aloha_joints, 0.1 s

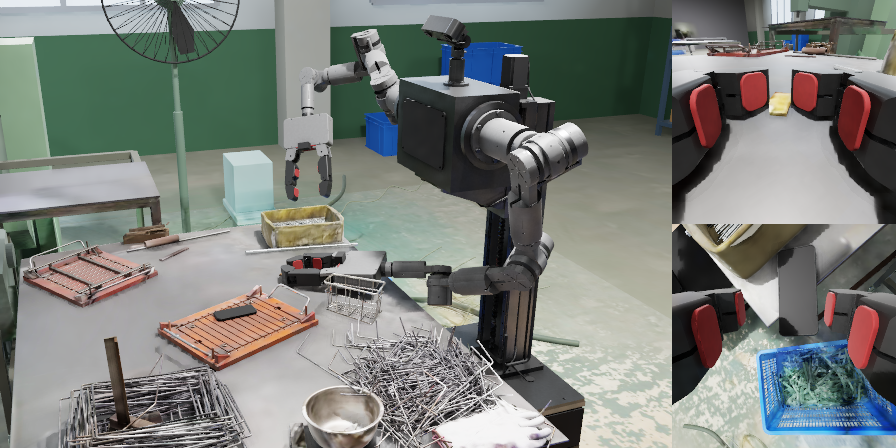R joints -29 -18 9 -61 134 94 -99, 196 -654 77, 16 49 -86, 76 -62 -21, 106. L joints -68 -109 151 -60 141 39 -119, 428 -174 23, 81 -57 -10, -58 -81 -6, 3. Camera 949 1676 859, -32 -88 -34, -94 34 0
[-1.189, -1.895, 2.628, -1.039, 2.453, 0.672, -2.075, 0.03, -0.513, -0.319, 0.155, -1.067, 2.337, 1.645, -1.719, 1.00]

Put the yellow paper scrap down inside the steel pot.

[-1.170, -1.894, 2.627, -1.085, 2.441, 0.646, -2.035, 0.00, -0.513, -0.319, 0.155, -1.067, 2.337, 1.645, -1.719, 1.00]
